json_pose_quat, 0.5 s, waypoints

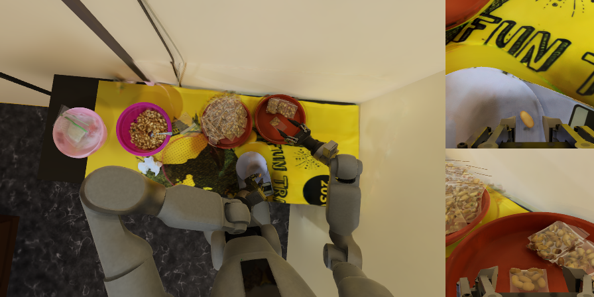R 498 -253 64, 72 49 -50, 56 -83 0, 66. L 272 -116 42, 28 -50 -82, -87 -49 0, 27. Camera 372 47 834, 6 -1 -100, -12 -99 0
{"right": {"position": [0.498, -0.253, 0.064], "rotation": [0.147, -0.828, -0.254, -0.478], "gripper": 0.066}, "left": {"position": [0.272, -0.116, 0.042], "rotation": [0.153, 0.822, -0.482, 0.262], "gripper": 0.027}}

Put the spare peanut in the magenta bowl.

{"right": {"rotation": [0.147, -0.828, -0.255, -0.478]}, "left": {"position": [0.275, -0.117, 0.037], "rotation": [0.150, 0.824, -0.480, 0.260], "gripper": 0.000}}
